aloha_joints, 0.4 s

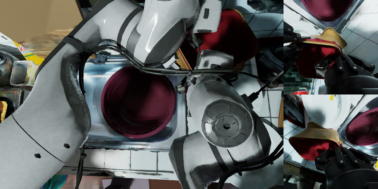R joints -5 -5 14 -145 -20 172 -2, 570 -204 332, 54 2 -84, -41 88 -25, 13. L joints -30 48 -9 -58 9 124 17, 693 -189 341, 27 -18 -95, 82 56 13, 11. Camera 358 -130 916, 24 15 -96, 2 -99 -14
[-0.527, 0.832, -0.166, -1.006, 0.152, 2.162, 0.292, 0.13, -0.095, -0.090, 0.243, -2.534, -0.346, 3.008, -0.043, 0.15]

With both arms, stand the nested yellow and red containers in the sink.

[-0.524, 0.821, -0.164, -1.026, 0.145, 2.165, 0.280, 0.00, -0.073, -0.130, 0.225, -2.550, -0.323, 2.992, -0.067, 0.00]
